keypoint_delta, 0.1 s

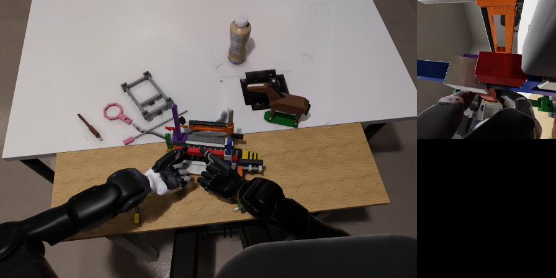R -20 750 337, -68 -19 71, -11 98 15, 22, tips -1 93 171, -1 137 178, -14 100 120, -32 100 120, -50 102 118. L -57 749 339, 64 -2 77, 3 100 0, 21, tips -1 102 163, -4 141 174, 7 102 116, 26 106 115, 44 111 111. Camera 872, 0 90 45, 100 0 0

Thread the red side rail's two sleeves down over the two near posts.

R500500500498522503502478497r500500500 L500500500501521500499479500t500500500i500500500
